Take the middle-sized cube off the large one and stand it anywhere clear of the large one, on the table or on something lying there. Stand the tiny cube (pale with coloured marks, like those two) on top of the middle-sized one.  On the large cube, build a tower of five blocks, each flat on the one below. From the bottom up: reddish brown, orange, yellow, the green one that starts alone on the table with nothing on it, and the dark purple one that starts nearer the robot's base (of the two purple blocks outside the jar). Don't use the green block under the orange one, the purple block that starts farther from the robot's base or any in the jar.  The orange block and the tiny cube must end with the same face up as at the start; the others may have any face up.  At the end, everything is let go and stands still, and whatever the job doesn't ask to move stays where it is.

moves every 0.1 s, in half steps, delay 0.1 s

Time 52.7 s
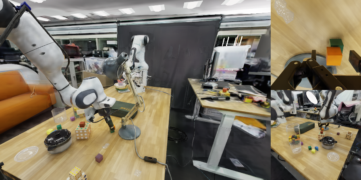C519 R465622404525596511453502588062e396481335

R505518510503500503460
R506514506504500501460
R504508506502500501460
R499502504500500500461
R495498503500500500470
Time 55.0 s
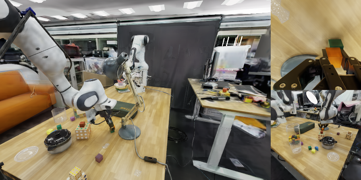C519 R466624406525596513452501588026e397482335

R474426489
R439414482501506503490
R405408476501510503490
R365408469501516503490
R337408464499522502490
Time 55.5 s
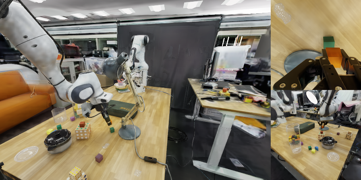C519 R457612405526596512456501590026e388473331

R329414462499528502490
R334418459499532502490
R359434461501534503490
R384448463502536501490
R424484468502532501490
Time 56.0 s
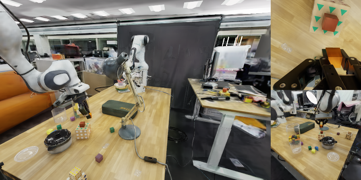C519 R427599401526596507474500597026e368461323

R453514476501530498490
R482534484501524498490
R501542492499518497490
R510536501499512497490
R509530510501506498490
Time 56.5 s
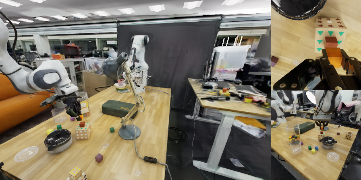C519 R420603396527596502489501599026e363460321

R507522517
R506514521
R507510523
R507508523
R507508523
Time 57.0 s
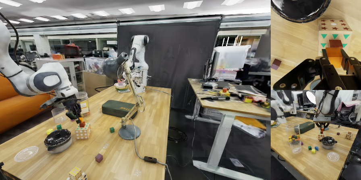C519 R420605395527596500490502599026e362461323

R507508523
R508506520
R506506513
R504504508
hold
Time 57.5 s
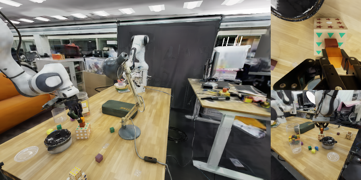C519 R421606398527596502490500600026e363462324

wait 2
R499496497
R499496497
R499496497
R499496497
R499496497
R499496497
R499496497
R497500495
R496504494
R496506494
R496506494
R496508494500500500536
R496508494500500500536
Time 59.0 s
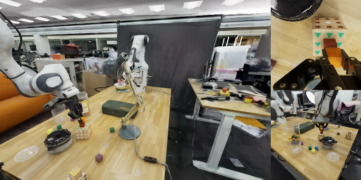C519 R421606398527596502490500600026e363463325

R496508494500500500536
R496508494500500500528
R492492493500500500519
R487476494500500500510
R480448496
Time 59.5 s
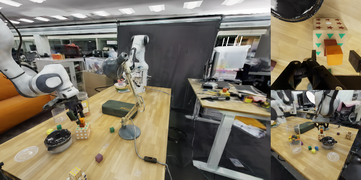C519 R421606398527596502490500600062e362462324

R477422494
R453426490
R433438486
R397476487497504509500
R372510491496506511500
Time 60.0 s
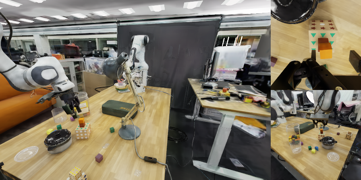C519 R412597400527596504490498600062e359458318

R352534495495510515489
R338548498494514519489
R334554504495516521492
R339556509495516521500
R356560513495518521500
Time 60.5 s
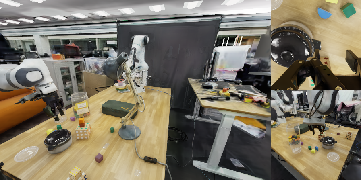C519 R381604400516599502497498600051e354458317

R372562516495518521500
R413572515496516520500
R447580514496516518500
R482574515497512514500
R499566515498508512500
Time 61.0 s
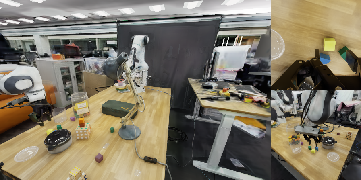C519 R362616400504600500508500600051e351463322

R505546516499502508500
R503526516
R499512515
R496506513
R496506511
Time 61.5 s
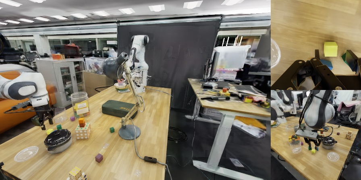C519 R363620401501600500510500599051e352467327

R499506510
R502506507
R503506505
R502506501
hold
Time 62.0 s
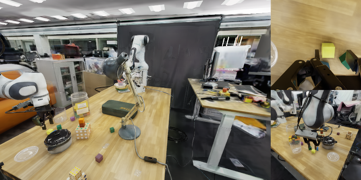C519 R363621402500600500509500600051e352468327

hold
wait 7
R499512496
R499528496500502500500
R500544494
R501554496
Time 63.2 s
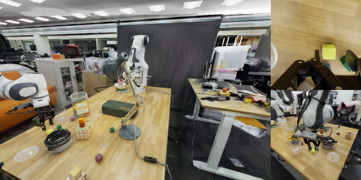C519 R363623401499600499510501600051e352469329

R506550502
R506544508
R505532510
R504522512
R503514511
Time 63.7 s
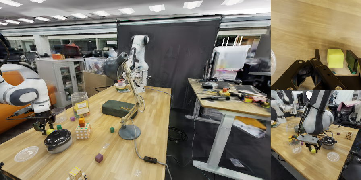C519 R363630400499600498510502599051e352473332

R503510509
R503506509
R504506508
R504506508503500499460
R504508508503500499460
